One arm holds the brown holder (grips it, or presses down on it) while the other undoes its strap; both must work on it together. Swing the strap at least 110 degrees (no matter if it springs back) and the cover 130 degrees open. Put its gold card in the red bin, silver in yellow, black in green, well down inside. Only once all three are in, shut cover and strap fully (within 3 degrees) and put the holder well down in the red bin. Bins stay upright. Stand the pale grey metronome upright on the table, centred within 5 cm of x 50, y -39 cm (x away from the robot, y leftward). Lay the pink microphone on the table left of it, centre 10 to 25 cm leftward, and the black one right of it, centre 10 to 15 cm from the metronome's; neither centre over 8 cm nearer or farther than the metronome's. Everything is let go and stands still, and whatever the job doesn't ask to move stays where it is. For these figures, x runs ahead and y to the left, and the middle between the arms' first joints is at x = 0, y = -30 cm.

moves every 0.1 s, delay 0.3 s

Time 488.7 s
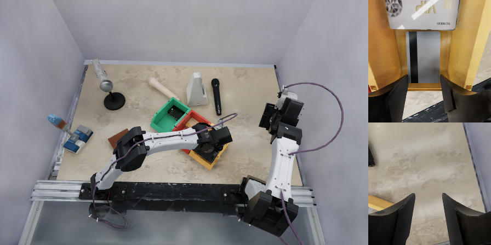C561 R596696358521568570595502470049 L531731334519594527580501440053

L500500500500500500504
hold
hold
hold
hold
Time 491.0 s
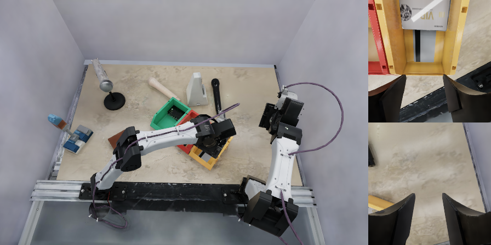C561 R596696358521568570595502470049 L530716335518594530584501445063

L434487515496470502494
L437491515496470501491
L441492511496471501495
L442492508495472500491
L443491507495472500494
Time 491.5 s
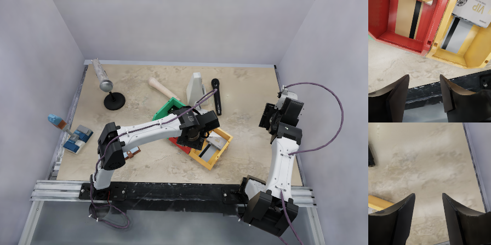C561 R596696358521568570595502470049 L508712340504596529597503476050

L442492507494472500490
L442493506493473501494
L442494505493473501490
L442495503493474501494
L442496502493474501490
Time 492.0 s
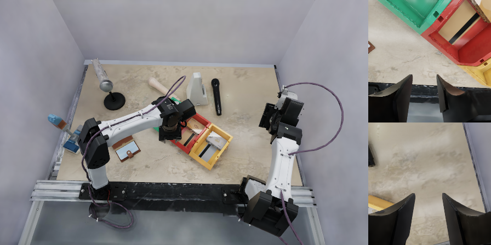C561 R596696358521568570595502470049 L486713346493597521599505511036

L443496502492474501494
L446498501493476502491
L448501499493478502494
L455507495494484502495
L461511494495488501500
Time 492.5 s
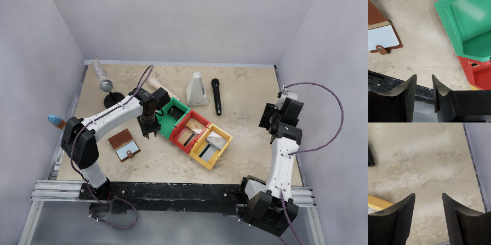C561 R596696358521568570595502470049 L464714352486599509589509544024

L470517493498493500500
L477522494
L482525495
L485525499503502498500
L491525502504503498500
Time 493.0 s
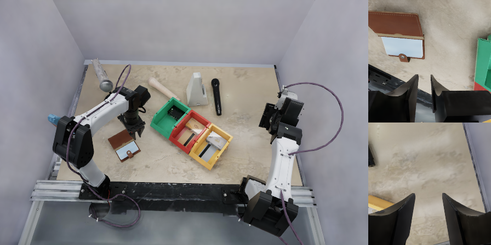C561 R596696358521568570595502470049 L449722351482598498579516559019

L495524504504503498500
L499515504504503499500
L500507504503502499500
L500501502
hold
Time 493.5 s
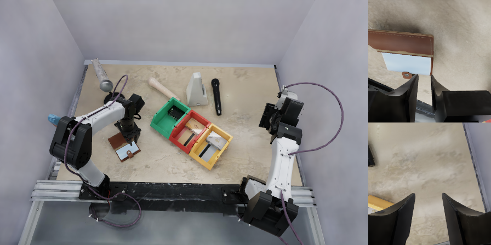C561 R596696358521568570595502470049 L444733350483599499580515559019

L498500497
L497499496
L497499495
L497499495
L497499495
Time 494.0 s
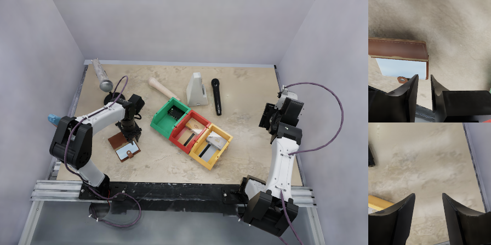C561 R596696358521568570595502470049 L445734351484599501580512559019

L497499495
L497499495
L497499495
L497499496
L498499496
L498499496
L498499497
L498499497
L498498497
L498498497
L498499497
L498499497
L498498497
L499498498
L499498498
L499498498
L498503498
L498509497
L498515497
L498519499501501500500
L500515502
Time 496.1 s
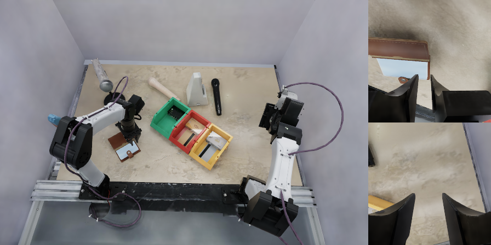C561 R596696358521568570595502470049 L445735350484599500580513558019

L501512504
L501508506
L501507504
L500508503
L500508502
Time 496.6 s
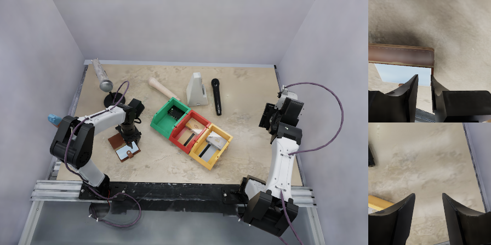C561 R596696358521568570595502470049 L444739349484599500581513557019

L496507499
L493507497
L489506493
L485504490499500502500
L481503487498500504500
L477502484497501505500
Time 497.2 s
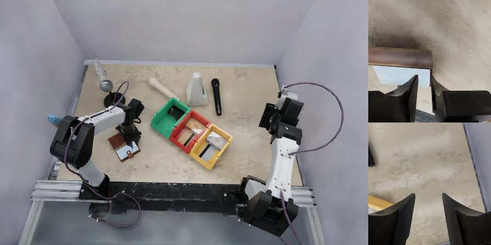C561 R596696358521568570595502470049 L444739349486599501581511558019

L479502485497501506500
L479501484497502506500
L480501484497502506500
L479500484497502506500
L482500485497501506500
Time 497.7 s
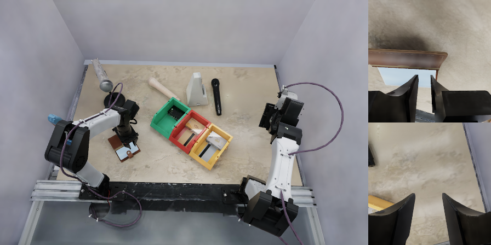C561 R596696358521568570595502470049 L441739348488599503581508559018

L483500487497501506500
L484500487497501506500
L482500486497501506500
L482500485497501506500
L484500487497501506500
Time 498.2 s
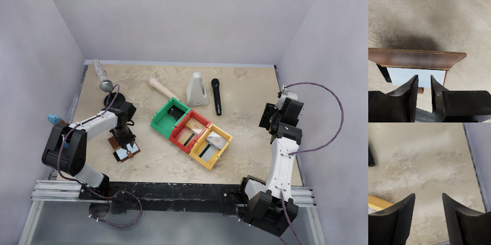C561 R596696358521568570595502470049 L438739346487599502581509558018

L487500489497501505500
L489500490497501505500
L489500491497501505500
L500500500500500500500
hold
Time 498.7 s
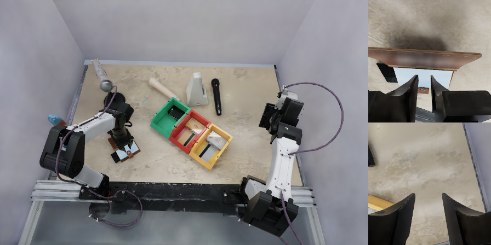C561 R596696358521568570595502470049 L436739344487599502581510558018

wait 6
L500486500
L500471500
L497467498504509499507
L496467499509518497507
L492479495514530496515
L489490491515539496511
L488499488516545496518
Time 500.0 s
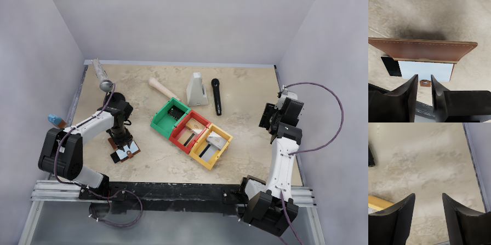C561 R596696358521568570595502470049 L436733344488599506584507554025

L491500495519548495511
L493498501522550493518
L495498503523552493511
L496497504523553493518
L498497503523555493511
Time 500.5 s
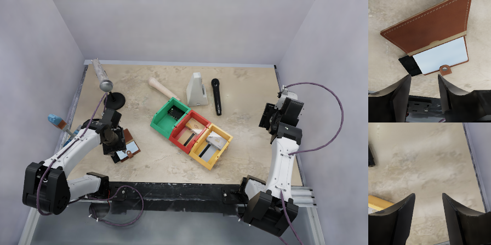C561 R596696358521568570595502470049 L430731337500597525599497512048

L499497502523556493518
L501496501524557493511
L503496498524558492518
L505496495524560492511
L510496496519547492508
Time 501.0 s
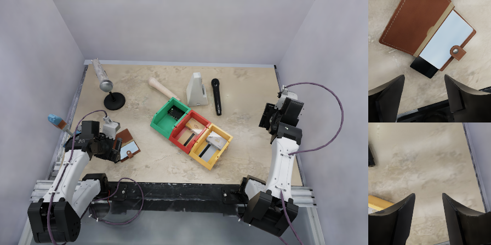C561 R596696358521568570595502470049 L424732335524589540591494460076

L515496499515535493500
L516493503512524494500
L514492506510514495500
L511492506507508495500
L509493505505505495500
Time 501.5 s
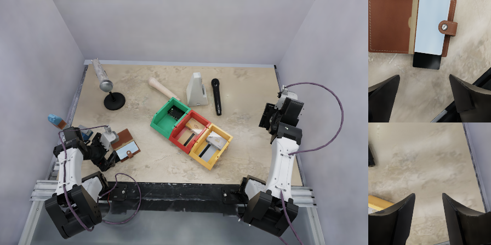C561 R596696358521568570595502470049 L423732332545582536564498423086

L509493505504504495500
L509493505504503495500
L509493505504502495500
L508493505504502495500
L508493505504502495500
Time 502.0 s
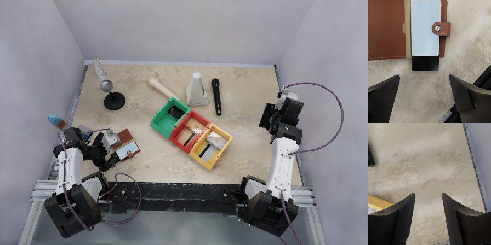C561 R596696358521568570595502470049 L423732332547581536560500420086

L509493505503502494500
L509493505503502494500
L509494504503502494500
L508494505503502495500
L508494505503502495500
L508494505503502495500
L508494505503502495500
L508494505503502495500
L508494504503502495500
L508494505503502495500
L507494504503502495500
L506495504503501496500
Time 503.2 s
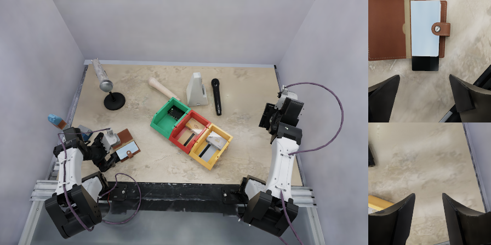C561 R596696358521568570595502470049 L424732332548580536560501420086

L506495504502501496500
L505495504502501496500
L505495503502501496500
L506501505502502496500
L507506506502502496500
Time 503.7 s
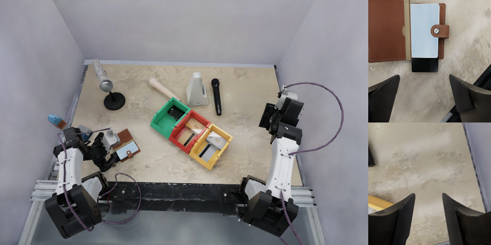C561 R596696358521568570595502470049 L424732332549579536559501419086

L507508507502502497500
L506510507503502497500
L506508507503502497500
L505508507503501497500
L505505507503501497500
L506505507503501497500
L506505506502501497500
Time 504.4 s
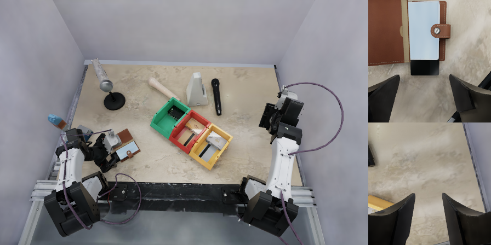C561 R596696358521568570595502470049 L424735333549579536558501419086

L507507506502501497500
L506505505502501497500
L506502505502501497500
L505501504502501497500
L505501504502501497500
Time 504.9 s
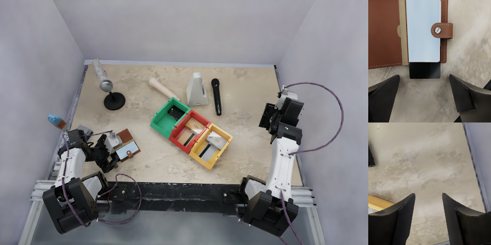C561 R596696358521568570595502470049 L425738333550579536558500418086

L505501504502501497500
L505501504502501498500
L505501503
L505501503
L505501503
L505501503
L504501502
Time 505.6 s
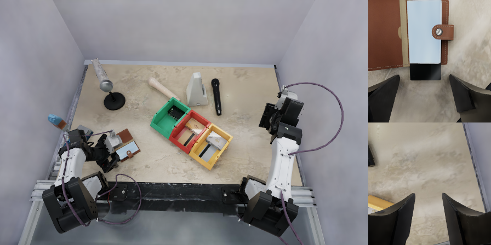C561 R596696358521568570595502470049 L425738334550578536558500418086

L504501502
L504501502501501498460
L504501502501501498460
L504501502501501498460
L504501502501501498483
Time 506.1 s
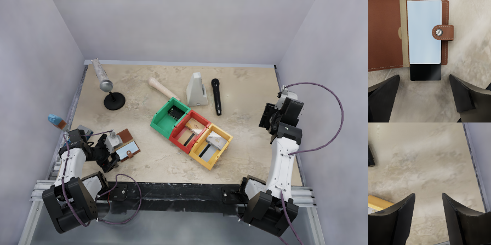C561 R596696358521568570595502470049 L425738334551578536558500418076

L504501502501501498483
L504501502501501498483
L504501502
L504501502
L503501502
L503501501
L502500501
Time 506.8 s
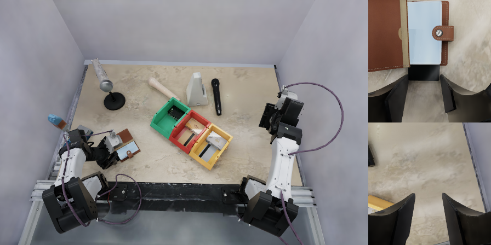C561 R596696358521568570595502470049 L425738334551578536558500418053

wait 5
R490502496499496500500 L498499496499500501490
R479503492498492500500 L494497492498500502490
R471504487497489500495 L488496486496500505490
R465507484496487500495 L483495481493500508490
R465512481494486500500 L480491479491500512490
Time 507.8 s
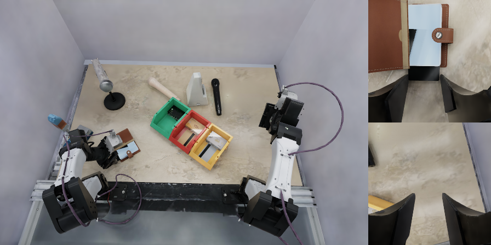C561 R595695358520567571596502471049 L426738335552577537557501418053

R466517480492486500500 L478486481490501514490
R466520479491486500500 L484472489490500516490
R466522479490486500500 L490462495489500516490
R469520480491488500500 L498454500491499513490
R474519480491490499500 L501452501492495509490
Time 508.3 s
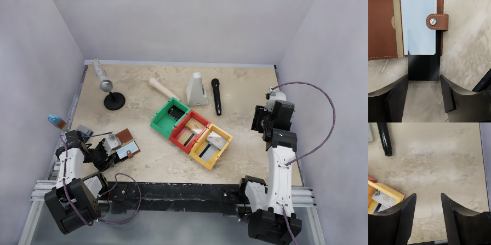C561 R582693355508566574599502488045 L422736330546583532556500417053

R480519482492492499500 L500457499493492506490
R480519482492493499500 L504458501494492505490
R479519483492493499500 L507458504494492504490
R481518484492494500500 L507463505495493503490
R481517484492494500495 L513470511496491503490
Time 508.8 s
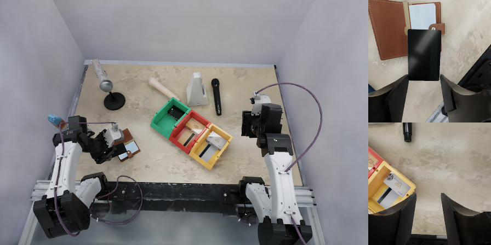C561 R571694351496569573600501505045 L425720334539588527553502415053

R481518484492494499495 L519478515497489503490
R482517484492495499500 L521483516497489503490
R482517484492495499500 L522485525501486503490
R485517485493496499500 L522487533504484503490
R484516485493495499500 L528490537505484503490
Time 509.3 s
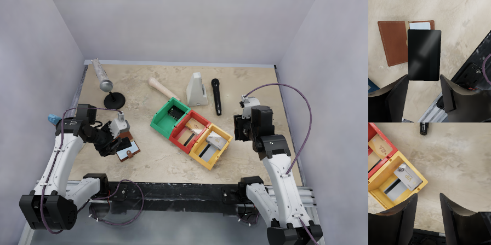C561 R561695347486571569598501519040 L435711336540590520552496415053

R490515488494497499500 L518489533506486503490
R490516488493497498500 L519488536507485502490
R489516487493497498500 L521486538508485502490
R484516485493495498500 L530486542508486502490
R489516488493497498500 L522487535508488501490
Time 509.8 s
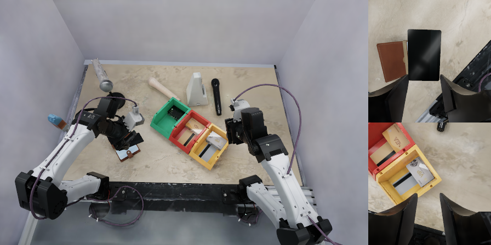C561 R555696345480572566596501527040 L445712342536591520559494420053

R490516489493498497500 L522487537509487501490
R489516489493497497500 L523486538509487500490
R485515487494495497500 L532485543509487500490
R490514490494497497500 L524486537509489500490
R498512493495500497500 L524486537509488500490
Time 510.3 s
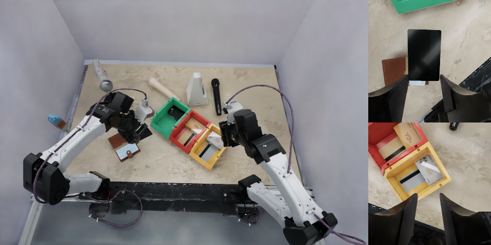C561 R548697342475574563594502535040 L456712350533592523565496424053

R503512496495503497500 L526485537509488500490
R504511497496503497500 L532484541509488500490
R504511497496502497500 L525486536509489500490
R503510496496502497500 L520486533508489500490
R503510496496502497500 L515485530508490500490
